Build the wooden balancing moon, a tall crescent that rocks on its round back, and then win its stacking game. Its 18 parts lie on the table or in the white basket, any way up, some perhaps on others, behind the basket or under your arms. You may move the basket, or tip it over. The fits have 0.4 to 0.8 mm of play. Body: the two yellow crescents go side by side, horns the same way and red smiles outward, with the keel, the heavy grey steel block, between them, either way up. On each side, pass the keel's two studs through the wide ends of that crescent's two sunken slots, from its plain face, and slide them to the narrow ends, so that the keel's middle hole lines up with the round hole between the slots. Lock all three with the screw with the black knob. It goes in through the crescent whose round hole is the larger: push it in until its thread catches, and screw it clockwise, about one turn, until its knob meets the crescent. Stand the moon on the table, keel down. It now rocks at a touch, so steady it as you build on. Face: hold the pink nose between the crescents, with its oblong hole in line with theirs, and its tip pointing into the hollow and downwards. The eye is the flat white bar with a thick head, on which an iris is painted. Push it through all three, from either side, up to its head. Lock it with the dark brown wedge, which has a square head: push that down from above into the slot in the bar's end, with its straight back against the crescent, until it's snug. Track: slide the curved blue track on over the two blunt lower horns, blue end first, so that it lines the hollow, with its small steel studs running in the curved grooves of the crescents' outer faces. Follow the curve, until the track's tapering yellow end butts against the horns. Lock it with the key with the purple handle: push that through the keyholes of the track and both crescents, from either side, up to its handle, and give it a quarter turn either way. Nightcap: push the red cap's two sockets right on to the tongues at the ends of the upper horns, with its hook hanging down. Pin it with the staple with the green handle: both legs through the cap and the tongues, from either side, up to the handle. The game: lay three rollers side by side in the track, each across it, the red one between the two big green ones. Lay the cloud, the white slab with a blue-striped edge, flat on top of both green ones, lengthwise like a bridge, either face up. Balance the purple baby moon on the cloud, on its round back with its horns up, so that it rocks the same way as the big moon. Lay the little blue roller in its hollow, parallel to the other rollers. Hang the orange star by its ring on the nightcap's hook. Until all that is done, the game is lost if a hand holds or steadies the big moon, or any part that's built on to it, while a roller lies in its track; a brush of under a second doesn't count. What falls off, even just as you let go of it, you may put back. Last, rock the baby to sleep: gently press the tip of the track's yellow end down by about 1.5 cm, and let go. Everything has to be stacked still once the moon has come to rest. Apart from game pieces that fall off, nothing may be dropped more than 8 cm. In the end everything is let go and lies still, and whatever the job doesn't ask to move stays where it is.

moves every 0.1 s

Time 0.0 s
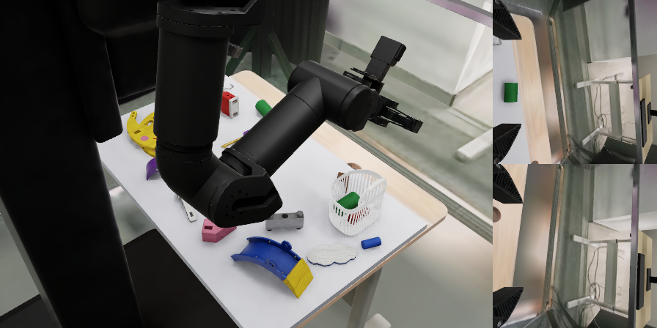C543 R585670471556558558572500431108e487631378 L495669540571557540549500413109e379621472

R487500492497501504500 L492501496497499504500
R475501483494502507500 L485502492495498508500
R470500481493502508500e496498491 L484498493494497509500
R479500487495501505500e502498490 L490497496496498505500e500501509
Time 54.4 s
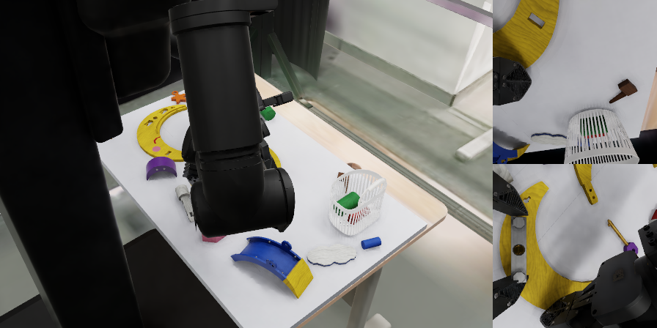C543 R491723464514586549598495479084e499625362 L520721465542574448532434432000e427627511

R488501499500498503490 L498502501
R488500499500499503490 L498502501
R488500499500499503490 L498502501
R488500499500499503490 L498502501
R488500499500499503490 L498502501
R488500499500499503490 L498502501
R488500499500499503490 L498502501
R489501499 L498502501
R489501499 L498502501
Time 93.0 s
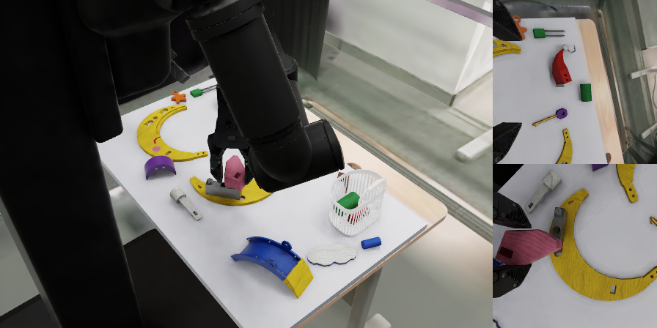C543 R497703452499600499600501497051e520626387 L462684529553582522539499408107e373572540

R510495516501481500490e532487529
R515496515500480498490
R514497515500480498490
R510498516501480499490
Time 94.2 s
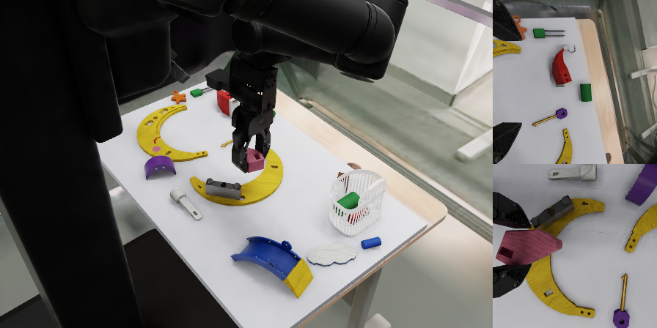C543 R506705468499600500569501573051e548596422 L462684529553582522539499408107e373572540

R513507512500480498490
R512507514501480498490
R514508512500480498490
R512508512500480498490
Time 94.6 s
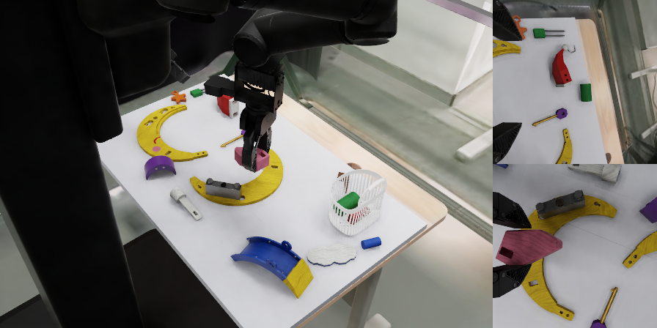C543 R509709473499600500545500589051e549587431 L462684529553582522539499408107e373572540

R514508513500481498490
R512508512500481499490e498492508
R513508513500481499490e499497504
R510509511500481499490
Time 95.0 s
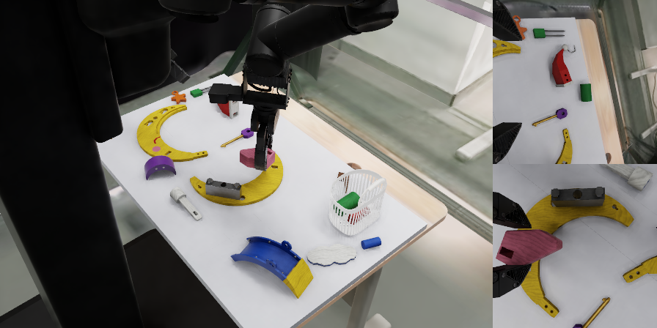C543 R513712478499600500518500598051e548584435 L462684529553582522539499408107e373572540

R510508511500483499490
R509506510500486499490
R509505509501488499490e500505496
R506502506501493499490e503510490
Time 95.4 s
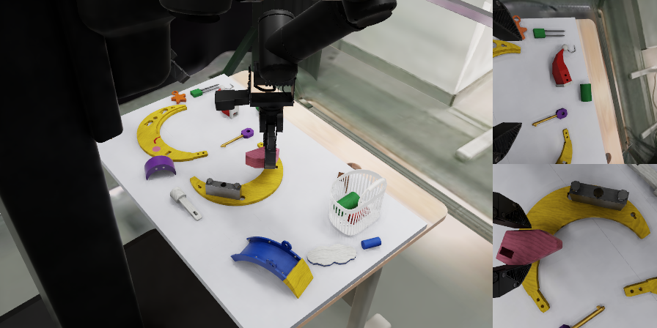C543 R516714482501600500498500600051e547583437 L462684529553582522539499408107e373572540

R502503503500496500490
R501503506500494500490
R503504507500492500490
R505503507500492500490e500508494
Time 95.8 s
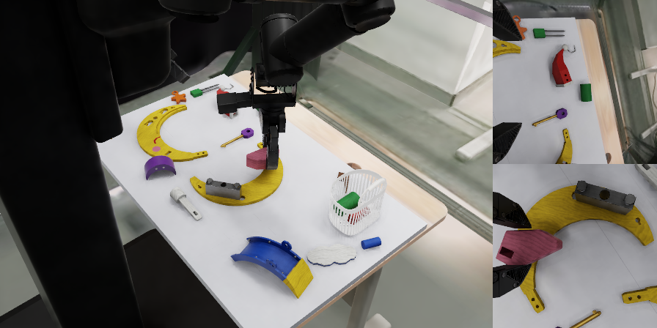C543 R516716482500600500490500599051e546584436 L462684529553582522539499408107e373572540

R506502507500493499490e502510491
R501502503
R498500503
R500500502
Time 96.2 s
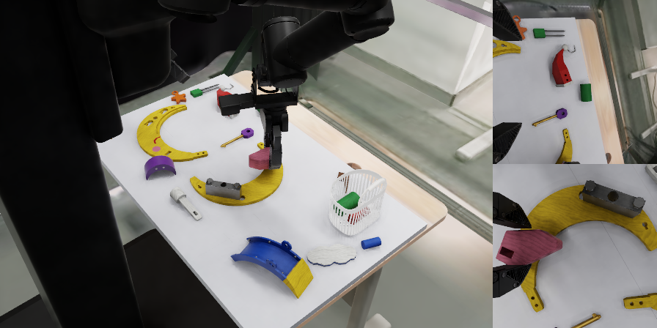C543 R518717484501600499484501599051e547587434 L462684529553582522539499408107e373572540

R500500502
R500499502
R500499502
R500499502
R500499502
R500499502
R501499503
R501499502
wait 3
R500504501
R500507501
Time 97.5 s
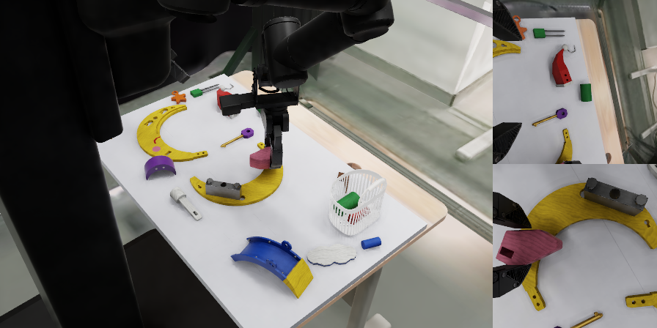C543 R518717484501600500484500599051e546587434 L462684529553582522539499408107e373572540

R498508500
R497508499e498514491
R498509499e498516489
R497510498
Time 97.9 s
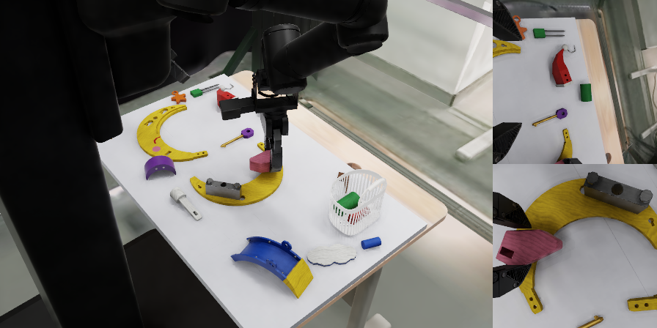C543 R518720484501600500484500599051e545592432 L462684529553582522539499408107e373572540

R497505499
R498502500
R498500500
R498500500
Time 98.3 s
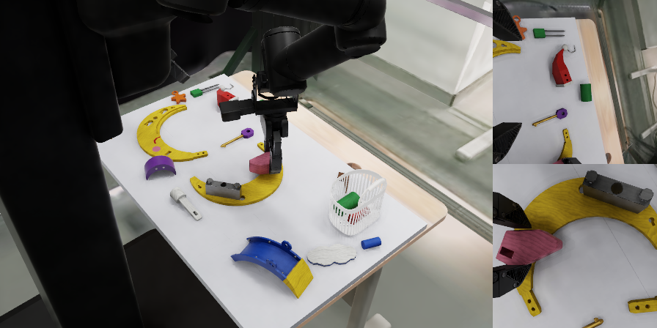C543 R518721484501600500484500599051e545593431 L462684529553582522539499408107e373572540

hold
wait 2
R499502501
R499503500
R499502500
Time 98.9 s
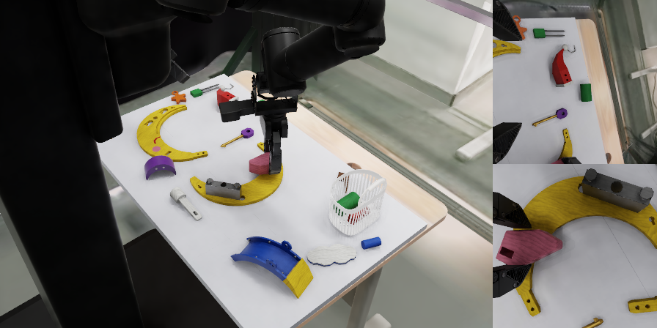C543 R518722484501600500484500599051e545593431 L462684529553582522539499408107e373572540

Re500504495
Re500504496
R499501498
hold
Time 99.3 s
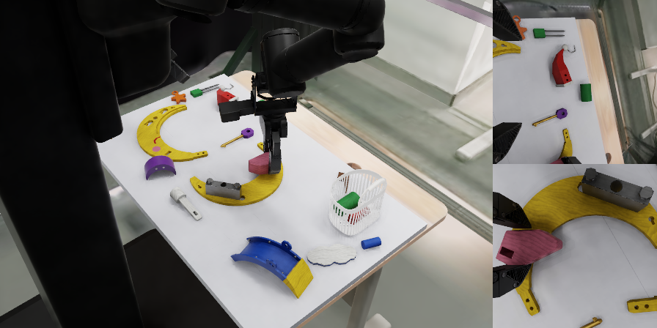C543 R518722484501600500484500599051e545594430 L462684529553582522539499408107e373572540

hold
R500501498
R500501498
hold
Re500504495
Re500504496
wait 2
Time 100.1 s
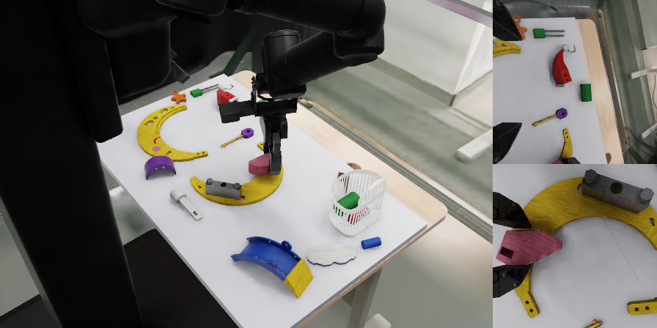C543 R518722484501600500484500599051e545595429 L462684529553582522539499408107e373572540

R499500501
hold
hold
Re500503496
Re500503496
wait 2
